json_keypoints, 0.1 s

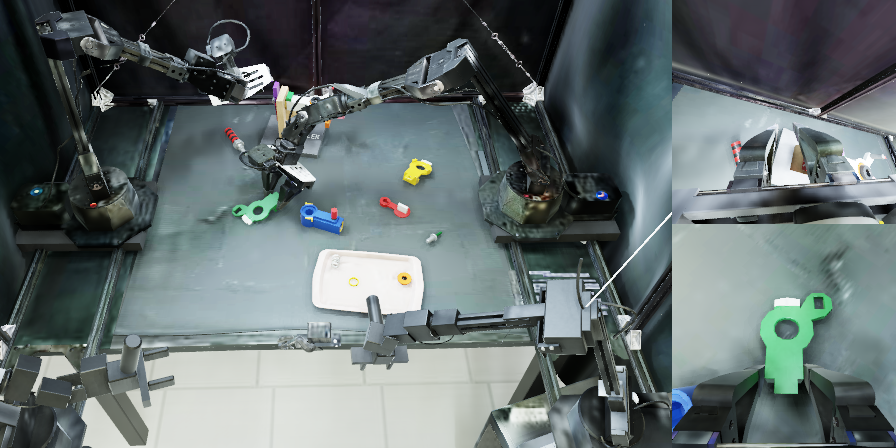R 42 100 25, -35 40 -85, 76 65 0, 34. L 306 167 141, 81 -12 -57, 12 -92 37, 22. Camera -883 -16 1017, 65 -2 -76, -2 -100 0
{"right": {"points": [83.8, 51.5, 126.3, 21.9, 82.6, 24.8, 62.6, 117.4, 24.8]}, "left": {"points": [208.1, 181.1, 208.6, 308.4, 147.5, 148.2, 303.3, 186.1, 132.8]}}

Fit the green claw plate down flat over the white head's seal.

{"right": {"points": [83.8, 50.8, 133.7, 34.6, 92.8, 32.1, 49.8, 105.8, 32.1]}, "left": {"points": [204.2, 178.4, 222.0, 304.5, 125.9, 165.5, 294.4, 199.7, 135.8]}}
